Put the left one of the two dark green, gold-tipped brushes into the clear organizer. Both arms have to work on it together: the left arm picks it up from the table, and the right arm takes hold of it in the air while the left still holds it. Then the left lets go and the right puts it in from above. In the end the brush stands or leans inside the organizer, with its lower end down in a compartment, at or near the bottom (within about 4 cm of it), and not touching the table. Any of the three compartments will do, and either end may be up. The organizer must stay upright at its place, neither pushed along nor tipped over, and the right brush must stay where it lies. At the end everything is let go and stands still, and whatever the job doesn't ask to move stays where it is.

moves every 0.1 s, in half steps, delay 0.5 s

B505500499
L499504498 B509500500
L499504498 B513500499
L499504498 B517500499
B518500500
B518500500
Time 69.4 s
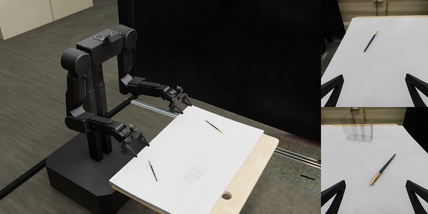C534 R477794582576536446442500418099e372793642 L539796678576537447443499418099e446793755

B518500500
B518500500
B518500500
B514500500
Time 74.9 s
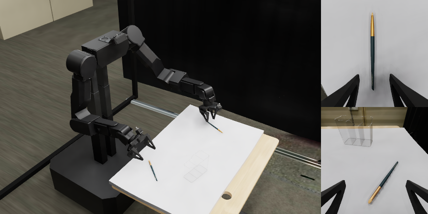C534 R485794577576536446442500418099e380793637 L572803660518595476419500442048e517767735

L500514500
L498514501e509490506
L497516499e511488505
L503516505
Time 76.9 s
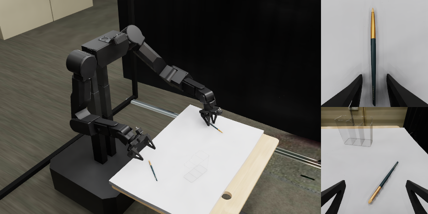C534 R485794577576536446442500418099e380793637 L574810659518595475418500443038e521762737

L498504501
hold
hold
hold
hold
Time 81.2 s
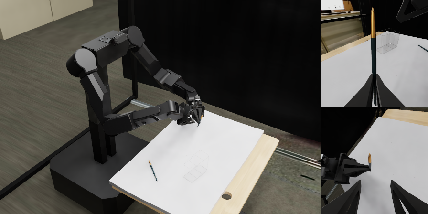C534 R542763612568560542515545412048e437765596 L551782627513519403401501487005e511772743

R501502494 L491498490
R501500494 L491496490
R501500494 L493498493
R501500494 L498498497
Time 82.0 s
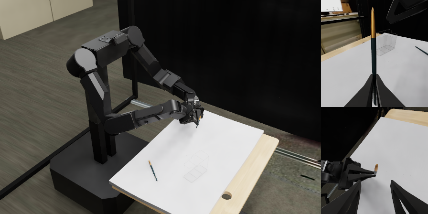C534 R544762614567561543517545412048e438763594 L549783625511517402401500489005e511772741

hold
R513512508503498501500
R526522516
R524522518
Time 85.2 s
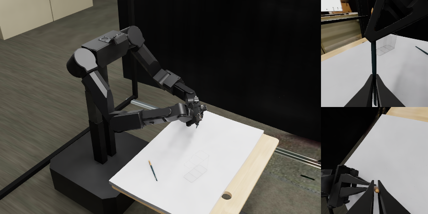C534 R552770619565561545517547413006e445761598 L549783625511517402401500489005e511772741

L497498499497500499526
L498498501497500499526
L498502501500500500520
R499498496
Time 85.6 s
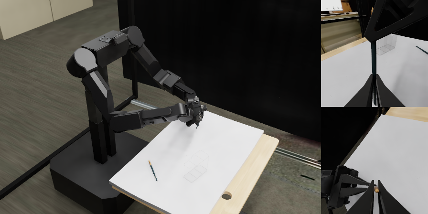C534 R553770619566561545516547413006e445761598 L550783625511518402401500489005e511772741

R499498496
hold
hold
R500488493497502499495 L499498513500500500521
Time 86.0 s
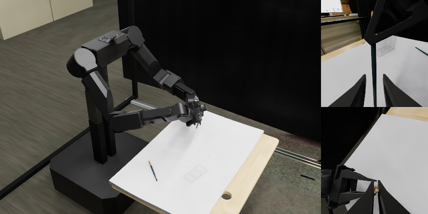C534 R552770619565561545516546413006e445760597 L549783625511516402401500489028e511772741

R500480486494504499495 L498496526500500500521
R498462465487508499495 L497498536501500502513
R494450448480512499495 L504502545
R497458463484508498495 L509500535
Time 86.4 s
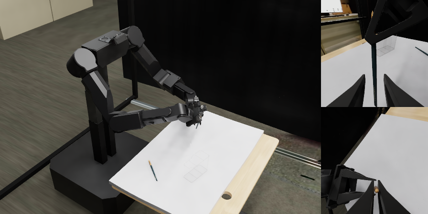C534 R552771619565561545516546413006e444760597 L549783625511516402401500489029e511772741

R496464462486506497495 L505498525
R495472450483510500495 L501498523
R491468433478512500495 L503500529
R491466429480512499495 L507502532
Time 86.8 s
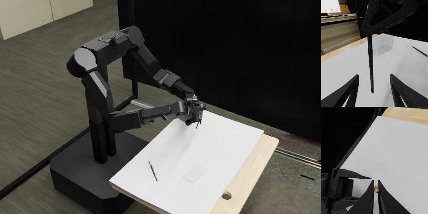C534 R552767614566564539512543410006e444759595 L547782627510517402400501490049e510773743

R492472431481512501495 L507502529
R491480433482510502495 L505500525
R492484428482510502495 L503502527
R491490422484512501495 L503502527
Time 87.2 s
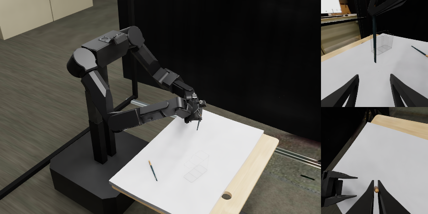C534 R551760605569567528506533406006e443755591 L547781630510516402400501490050e509773746

R490498420485512503495 L505502525
R488506419486512505495e483472471 L506500523
R490506417485512503495 L506500523
R489506423486510505495 L505500521
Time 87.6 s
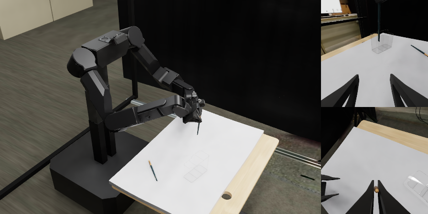C534 R549754592571569515499522402006e441750585 L547781633510517402400501490050e509772749

R493510450491506504495 L505504518
R495512460493506504495 L506504516
R496510462493506504495 L507502514
R495510457492506503495 L507502514
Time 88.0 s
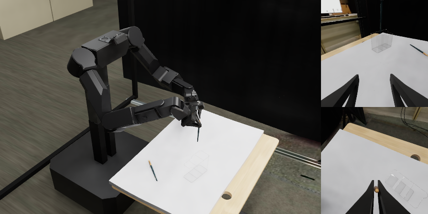C534 R547751578572570503492512401006e439745580 L547780636510517402400501490050e508772752

R494508458494506502495 L507502514
R493510468495504503495 L506504516
R495510475495504503495 L505504511
R496508476 L502502506
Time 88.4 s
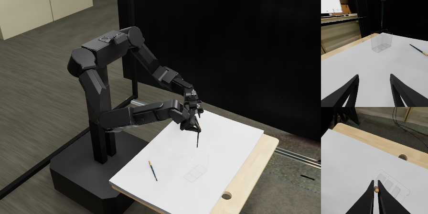C534 R546751569571570496489506401006e437742577 L547780637510517402400501490050e508772753

R496508476
R497508473497504502495
R496508476497504502495
R497508485
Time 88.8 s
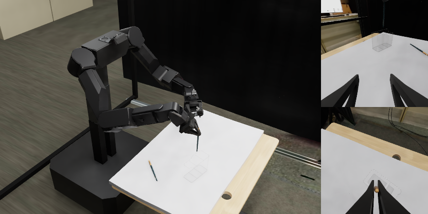C534 R545752563571570492486503401006e436740576 L547780638510517402401501490050e508772754

R498508489
R499508491
R499508491
R498506494
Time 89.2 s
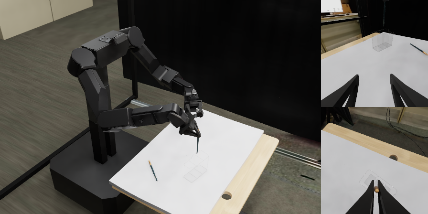C534 R545752560571570491485502401006e436739575 L547781639510517402401500490050e508772754

R499502498
R499502498
R500500500
R502514503
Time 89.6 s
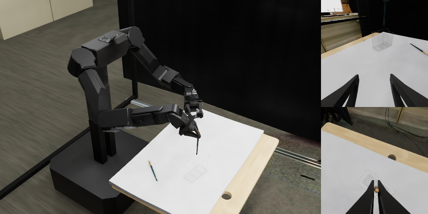C534 R544752559571570490485501401006e435739575 L547781639510517402401500489050e508772754

R503526508501500502495
R503554508504500507495
R504576509507500507495
R502596506509500510495
R506600513511498512495
R509592513511498512495
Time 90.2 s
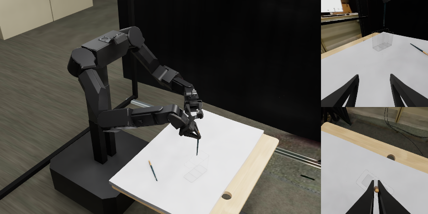C534 R545753559571570489484500401006e435739575 L547781639510517402401500489050e508772754

R508588512512500511495
R507574510511500509495
R506562513510500508495
R507542514506500506495
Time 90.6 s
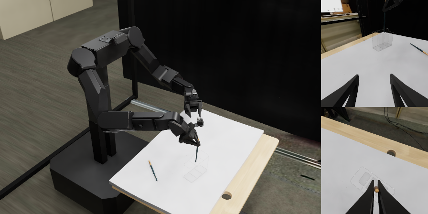C534 R544764556568573490484502401006e436741576 L547781639510517402401500489050e508772754

R507530517
R510514518503498501525
R508508519503498501525
R508506519503498501519
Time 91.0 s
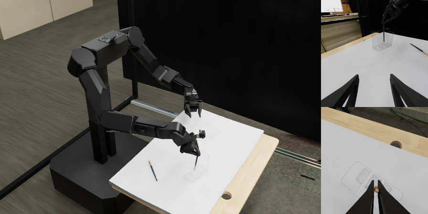C534 R545777556563577493483506402006e439742578 L547781639510517402401500489050e508772754

R511504519
R511504519
R510504518
R507502514
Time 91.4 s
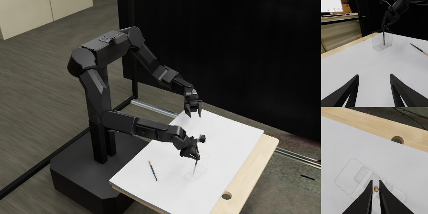C534 R545782555562578494482507402019e440742579 L547781639510517402401500489050e508772754

R490488509502498499521
R476474507502498499521
R462446509499498496522
R447432497499502496512
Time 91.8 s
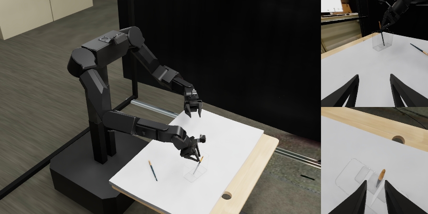C534 R545782556562578495482507402029e440742579 L547781639510517402401500489050e508772754

R448418499498500494517
R455414504498498494511
R477440506498498494506e476508492
R490474500498498494500e488510501
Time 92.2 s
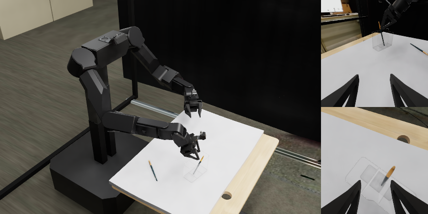C534 R544780560560580497484508402051e438743579 L547781639510517402401500489050e508772754

R494502499
R494510502
R496504501
hold
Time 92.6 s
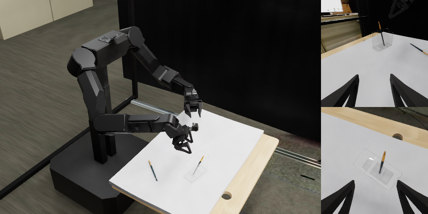C534 R535767560561579496484508402069e430745576 L547781639510517402401500489050e508772754

hold
hold
hold
hold
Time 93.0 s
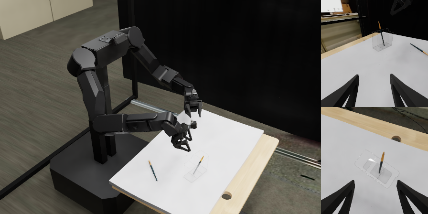C534 R534765560562578496484508402069e429746575 L547781639510517402401500489050e508772754

hold
hold
hold
hold
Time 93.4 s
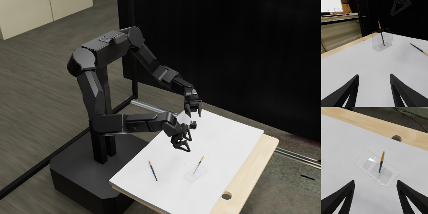C534 R534765560562578496484508402069e429746576 L547781639510517402401500489050e508772754

hold
hold
hold
hold
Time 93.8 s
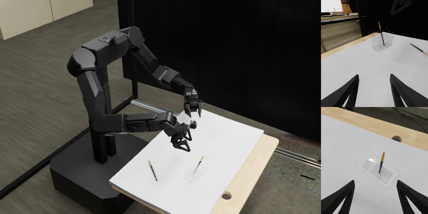C534 R534765560562578496484508402069e429746576 L547781639510517402401500489050e508772754

hold
hold
hold
hold
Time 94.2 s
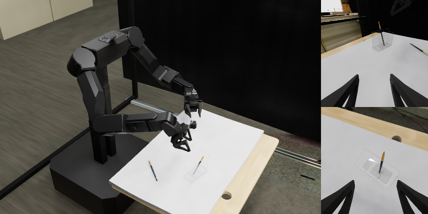C534 R534765560562578496484508402069e429746576 L547781639510517402401500489050e508772754

hold
hold
hold
hold
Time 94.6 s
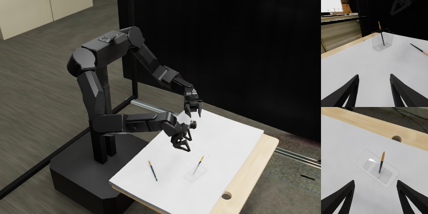C534 R534765560562578496484508402069e429746576 L547781639510517402401500489050e508772754

done
